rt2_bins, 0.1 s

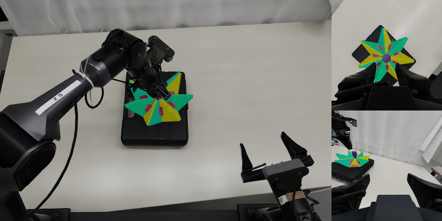R 180 -276 195, 97 13 -21, 19 -95 24, 100. L 362 3 180, 20 -23 -95, -75 -66 1, 51. Camera -4 2 762, 44 -5 -90, -3 -100 4

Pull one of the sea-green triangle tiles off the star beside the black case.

0 128 128 128 128 128 128 0 130 125 119 128 128 127 130
